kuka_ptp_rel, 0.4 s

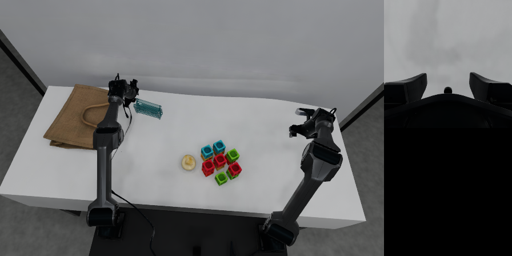R joints -29 129 -97 7 54 -25, 442 -483 133, 17 -1 -99, 5 100 0, 69. L joints 5 157 -143 -7 56 -67, 624 340 106, 45 -5 -89, -86 24 -45, 24. Camera -121 2 1101, 50 2 -86, 7 -100 2

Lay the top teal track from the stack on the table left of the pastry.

R: GRIP(70.1)
L: PTP_REL {A1 -0.02, A2 2.79, A3 -5.38, A4 0.29, A5 3.10, A6 -0.02}
